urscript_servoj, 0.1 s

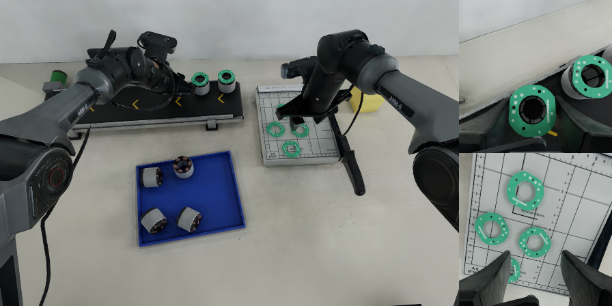R joints 15 127 -103 2 66 -2, 446 -179 45, 4 2 -100, 27 -96 0, 53. L joints -15 137 -109 -11 34 17, 572 133 39, 50 -23 -84, -41 -91 0, 43. Camera 89 9 589, 46 -2 -89, -4 -100 0
servoj([0.2581, 2.2211, -1.7979, 0.0376, 1.1596, -0.0330]) # right
rq_move(120) # right
servoj([-0.2672, 2.3851, -1.9051, -0.1851, 0.5975, 0.3016]) # left
rq_move(145) # left

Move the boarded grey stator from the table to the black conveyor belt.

rq_move(119) # right
servoj([-0.2669, 2.3959, -1.8950, -0.1925, 0.5674, 0.3065]) # left
rq_move(161) # left
